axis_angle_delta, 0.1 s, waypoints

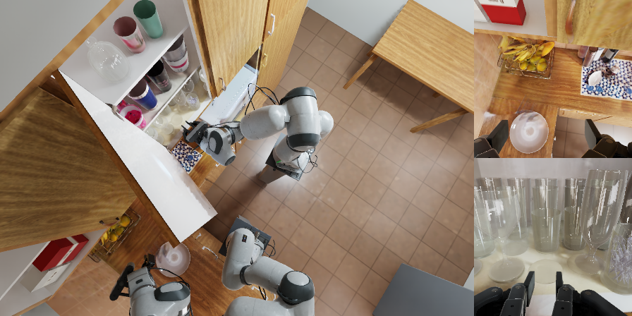R 558 -131 628, 92 -21 -34, -23 -97 0, 29. L 350 519 780, 50 2 -87, 1 -100 -1, 89. Camera 126 84 1785, 9 -16 -98, -88 -48 0

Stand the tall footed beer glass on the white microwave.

right position: -0.1 -0.7 1.5; rotation: -0.17 -0.28 -0.94 5.6; gripper: 4.6
